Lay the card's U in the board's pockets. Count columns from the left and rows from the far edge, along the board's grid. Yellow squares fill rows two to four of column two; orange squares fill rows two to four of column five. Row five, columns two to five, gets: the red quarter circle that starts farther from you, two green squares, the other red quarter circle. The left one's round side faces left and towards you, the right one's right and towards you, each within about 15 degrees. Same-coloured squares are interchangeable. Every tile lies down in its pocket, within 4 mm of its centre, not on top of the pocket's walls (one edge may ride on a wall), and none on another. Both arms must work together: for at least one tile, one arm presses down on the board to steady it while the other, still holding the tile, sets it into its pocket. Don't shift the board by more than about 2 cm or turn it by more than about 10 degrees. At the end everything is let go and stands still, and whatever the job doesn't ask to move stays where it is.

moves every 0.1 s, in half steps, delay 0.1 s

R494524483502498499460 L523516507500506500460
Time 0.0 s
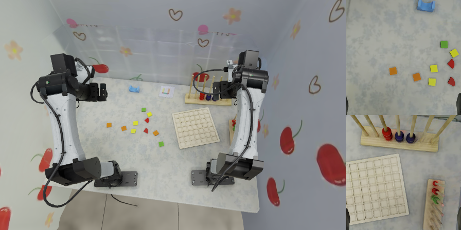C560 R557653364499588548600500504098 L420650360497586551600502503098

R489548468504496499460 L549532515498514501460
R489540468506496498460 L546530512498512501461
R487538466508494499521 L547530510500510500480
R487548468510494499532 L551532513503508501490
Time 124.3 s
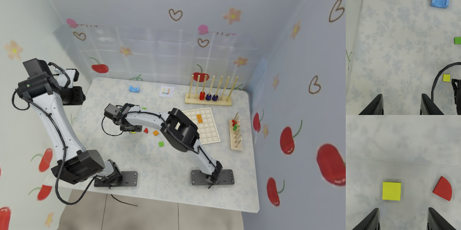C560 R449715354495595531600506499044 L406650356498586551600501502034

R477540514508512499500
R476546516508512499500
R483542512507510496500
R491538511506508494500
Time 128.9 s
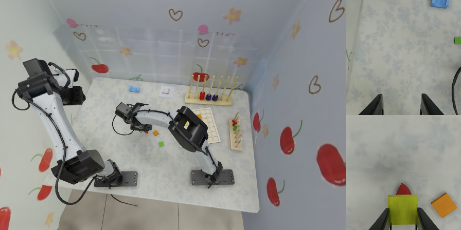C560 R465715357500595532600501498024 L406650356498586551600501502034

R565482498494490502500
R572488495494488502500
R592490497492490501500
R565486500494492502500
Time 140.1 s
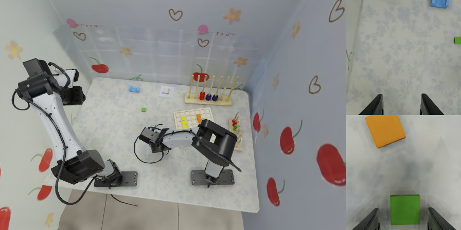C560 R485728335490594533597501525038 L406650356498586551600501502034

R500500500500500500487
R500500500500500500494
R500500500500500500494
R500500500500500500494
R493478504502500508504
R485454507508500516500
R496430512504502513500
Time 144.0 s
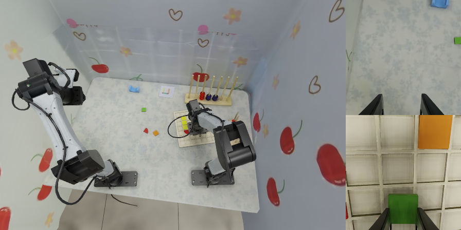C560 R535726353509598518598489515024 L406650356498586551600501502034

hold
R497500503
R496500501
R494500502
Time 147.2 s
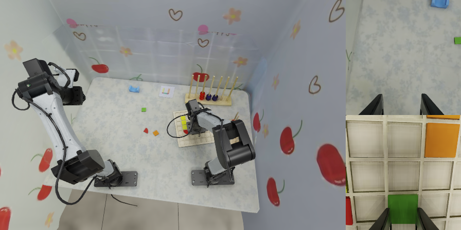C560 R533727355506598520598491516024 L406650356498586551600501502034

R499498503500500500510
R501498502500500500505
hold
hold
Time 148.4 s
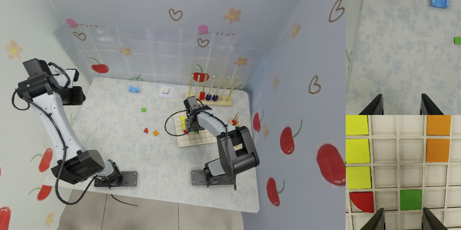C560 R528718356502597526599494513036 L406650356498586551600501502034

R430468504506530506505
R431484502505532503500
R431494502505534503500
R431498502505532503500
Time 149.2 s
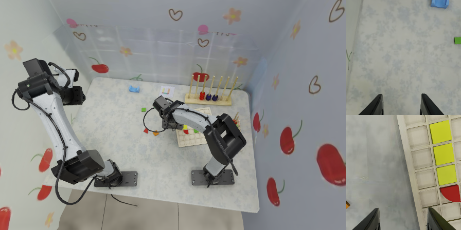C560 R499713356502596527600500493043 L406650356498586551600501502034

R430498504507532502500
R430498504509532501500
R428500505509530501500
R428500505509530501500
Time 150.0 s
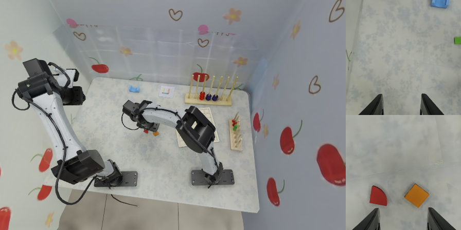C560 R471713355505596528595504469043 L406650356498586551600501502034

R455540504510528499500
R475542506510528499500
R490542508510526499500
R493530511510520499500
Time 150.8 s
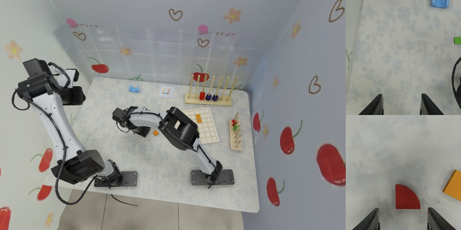C560 R462724355510595528588505453043 L406650356498586551600501502034

R508520506506500492500
R508516506506500492500
R508516504506500492500
R509518503504500492500
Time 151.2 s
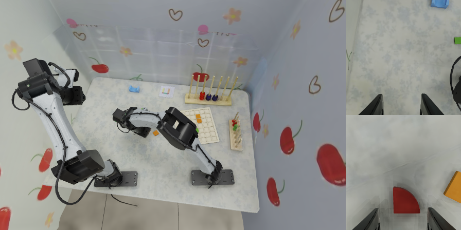C560 R462726355511595528588504452043 L406650356498586551600501502034

R509518503504500492500
R510518505503500491500
R510516505504500492500
R508512506504500492500
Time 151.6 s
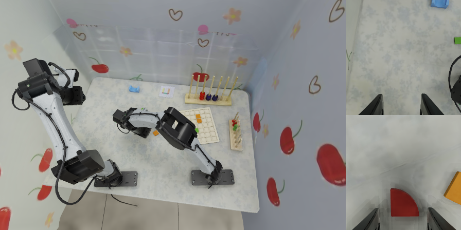C560 R462728355513595527588502452043 L406650356498586551600501502034

R508506506506500494500
R508506506506500494500
R508506506506500494500
R508506506506500494500
R508506504504500494500
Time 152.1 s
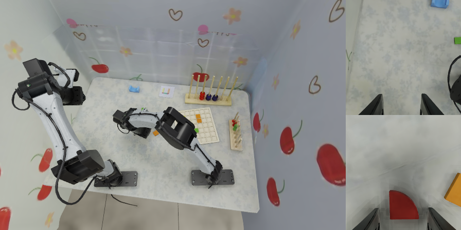C560 R463728355514595528588501452043 L406650356498586551600501502034

R505506503
R504504501
hold
hold
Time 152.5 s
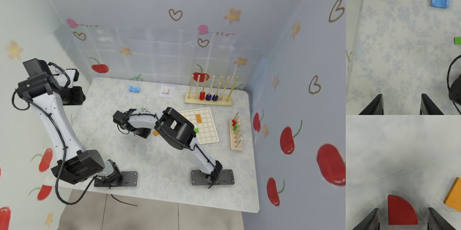C560 R463729355515594530588501452043 L406650356498586551600501502034

hold
hold
R501502497498500501475
R501502497498500501475
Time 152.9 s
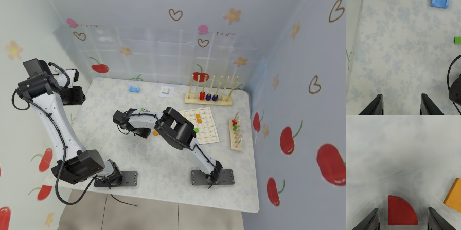C560 R463729356516594530588501452037 L406650356498586551600501502034

R501502497498500501487
R501502497498500501495
R501502497498500501495
R501502497498500501495
R497480499502500506505
R492456502506500511500
R508430504501514510500
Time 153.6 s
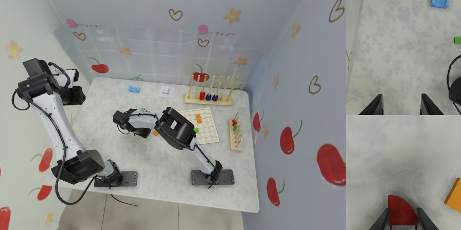C560 R463729356515594530588501452024 L406650356498586551600501502034

R522404503497526511500
R539400508498532513500
R545408521502534520500
R562422522502536518500
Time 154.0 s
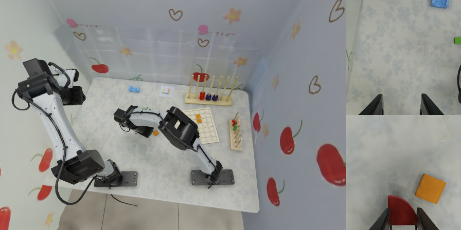C560 R469721354519595526583498444024 L406650356498586551600501502034

R554448512500526513500
R560468503497524509500
R570478500494524508500
R587478503494528508500
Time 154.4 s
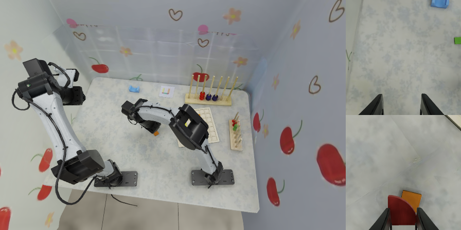C560 R478716356519595523575501434024 L406650356498586551600501502034

R563474507499522509500
R559474508499522511500
R565480506499522511500
R582480507497528509500
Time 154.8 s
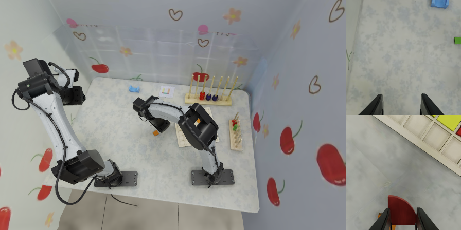C560 R491715356521596517566499425024 L406650356498586551600501502034

R561478505499522509500
R559480506499520511500
R568482501499522511500
R583482504497526511500
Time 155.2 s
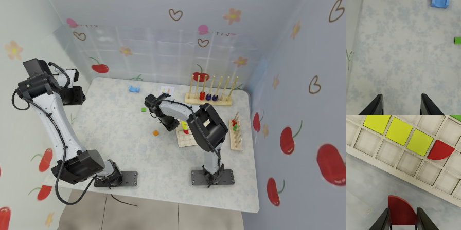C560 R502715356522597513556498417024 L406650356498586551600501502034

R559480506499520511500
R556484505499518509500
R564486502499518509500
R583486502499522509500
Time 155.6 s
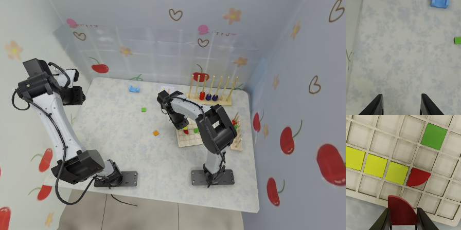C560 R514714356521597508545497410024 L406650356498586551600501502034

R560484503501516508500
R556494505501514510500
R562506503499516511500
R574512501499520509500
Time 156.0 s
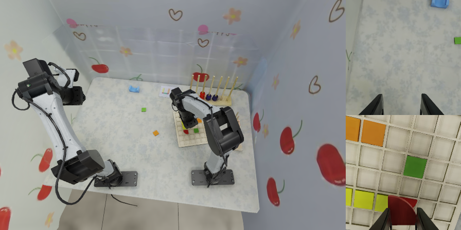C560 R525715357520598504533497406024 L406650356498586551600501502034

R553504502501514508500
R534512501501514508500
R521518501501514510500
R521524499499518509500
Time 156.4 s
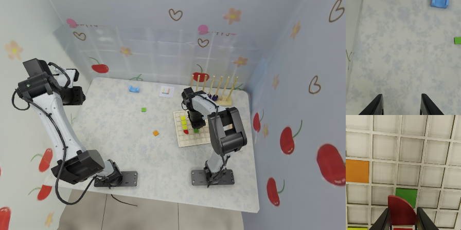C560 R534718357518598501523496403024 L406650356498586551600501502034

R518524498498516507500
R512518498498514507500
R508518493493508504500
R506516492492506502500
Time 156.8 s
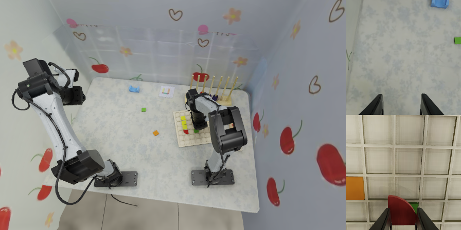C560 R537722357516599499517497402024 L406650356498586551600501502034

R504518492492504501500
R504512494494504502500
R504510494494504502500
R504512494494504502500
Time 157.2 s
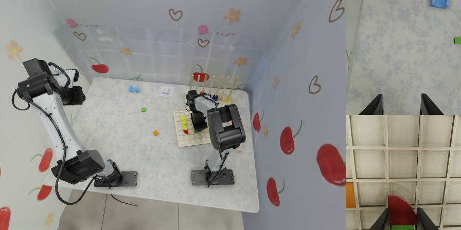C560 R537724356517599495517493402024 L406650356498586551600501502034

R504512494494504502500
R504512494494504502500
R503506495496504501500
R503504497
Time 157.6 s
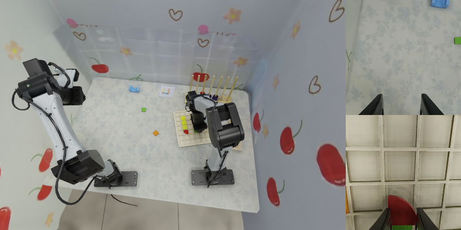C560 R537726355517598493516490402024 L406650356498586551600501502034

hold
hold
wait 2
R504502499
R504502501
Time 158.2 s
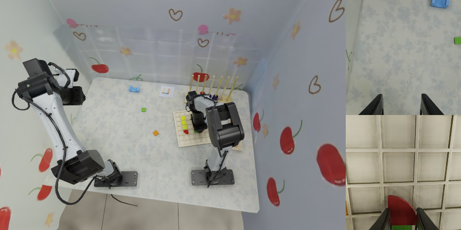C560 R538726355517598492516490402024 L406650356498586551600501502034

R503502501
hold
hold
hold
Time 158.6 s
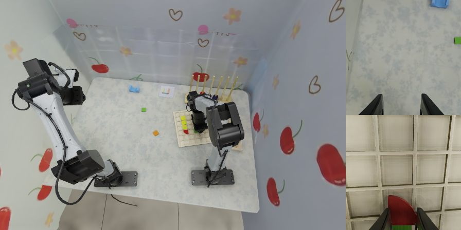C560 R538727355517598491514489402024 L406650356498586551600501502034

hold
R504500505501498502500
R505500509503498503500
R508500512
R508498510503496501500
R504498507
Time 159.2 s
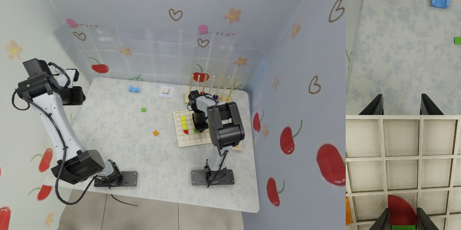C560 R539727356515599493513491401024 L406650356498586551600501502034

R502498506
R501498504
R501498504
R501498504
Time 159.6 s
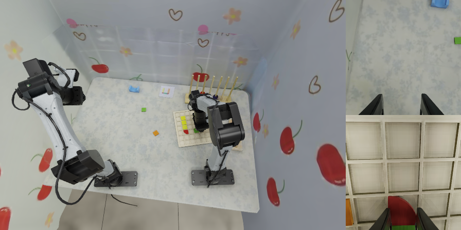C560 R539727357515599493514491401024 L406650356498586551600501502034

R501498504
R501498504
R501498504
R499498504
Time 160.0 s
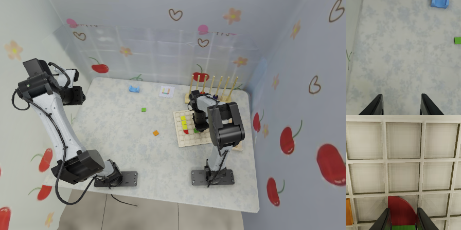C560 R539727357515599493515491402024 L406650356498586551600501502034

hold
R499498504
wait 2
R499498504502500499514
R499498504502500499510
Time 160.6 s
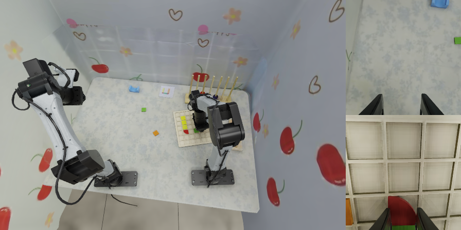C560 R539727357515599493515491402026 L406650356498586551600501502034

R501498502502500499505
hold
hold
hold
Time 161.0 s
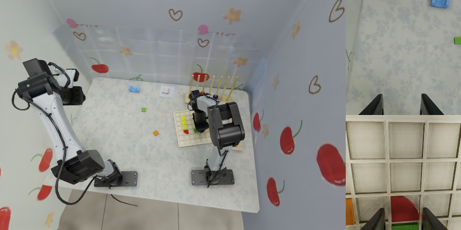C560 R539727357515599494515491402034 L406650356498586551600501502034

R499476509511500503500
R497454518520500504500
R482432516520494504500
R469422508515488501500
R446434503510484499510
R425446502510484499510
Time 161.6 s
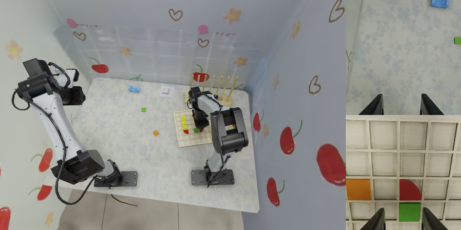C560 R537719359514599501519498402036 L406650356498586551600501502034

R423458498508488499506
R421470496509492501500
R418480495508492499500
R422488492504492501500
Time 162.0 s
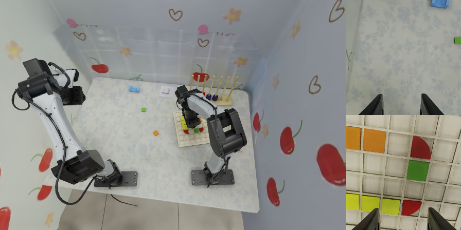C560 R524713359514599506529502404044 L406650356498586551600501502034

R421496490502494499500
R420500488501494497500
R420498488503494497500
R418496489503494497500
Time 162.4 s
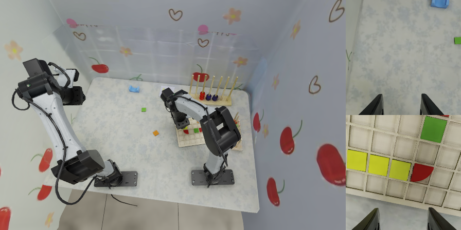C560 R510713357513599509537504407044 L406650356498586551600501502034

R419496491503492497500
R423498490504492499500
R422500488503492497500
R420500488503492497500
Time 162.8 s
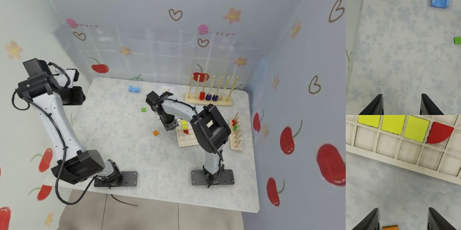C560 R497712356513598512543505410044 L406650356498586551600501502034

R421500490503492497500
R423512490501492497500
R425524489503492497500
R430530487503490497500
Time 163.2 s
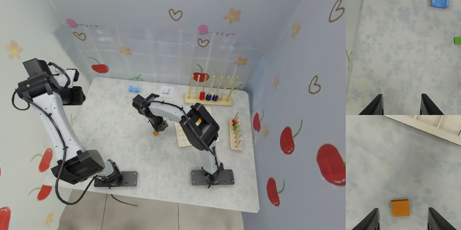C560 R484714355513598514549506413044 L406650356498586551600501502034

R448540488503490497500
R461540496504490499500
R473540496504490499500
R485528494501492497500
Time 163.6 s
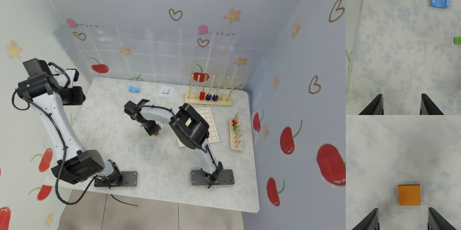C560 R475720354513598516554507416044 L406650356498586551600501502034

R498528488498494492500
R506532487494496489500
R506532487495496491500
R506528487495496491500
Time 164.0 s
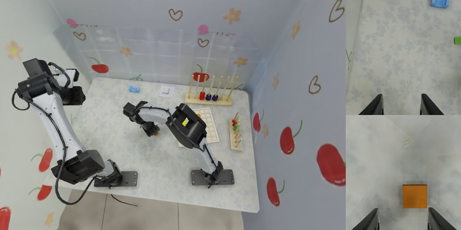C560 R474723354514598516555506417044 L406650356498586551600501502034

R506524487498496492500
R506522487498496492500
R508524487495496491500
R510524484495496491500
